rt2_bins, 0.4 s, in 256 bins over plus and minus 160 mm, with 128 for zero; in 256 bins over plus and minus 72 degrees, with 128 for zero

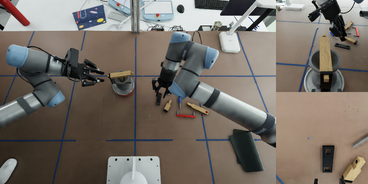R 442 -151 64, -51 14 -85, -27 -96 0, 39. L 512 164 162, 7 -76 -64, -100 -9 0, 40. Camera 227 -15 696, 35 -1 -94, -1 -100 1

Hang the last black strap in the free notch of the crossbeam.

0 128 129 117 128 128 128 140 128 128 128 128 128 128 140
